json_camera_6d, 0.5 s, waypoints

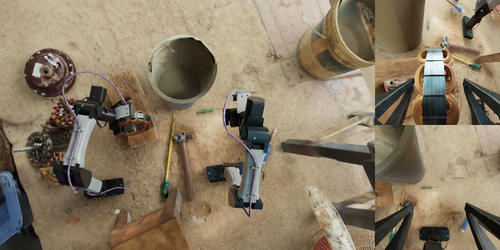R 200 -61 997, -9 -39 92, 99 -14 4, 90. L -253 -20 1105, 66 18 73, 16 91 -38, 90. Camera 1305, 1 -5 -100
{"right": {"position": [0.200, -0.061, 0.997], "rotation": [-0.112, -0.909, -0.401, 0.990, -0.138, 0.037], "gripper": 0.090}, "left": {"position": [-0.253, -0.020, 1.105], "rotation": [0.732, -0.368, -0.574, 0.161, 0.911, -0.379], "gripper": 0.090}}

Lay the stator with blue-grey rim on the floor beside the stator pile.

{"right": {"position": [0.200, -0.061, 0.997], "rotation": [-0.112, -0.909, -0.401, 0.990, -0.138, 0.037], "gripper": 0.090}, "left": {"position": [-0.254, -0.020, 1.106], "rotation": [0.728, -0.371, -0.577, 0.167, 0.912, -0.375], "gripper": 0.009}}
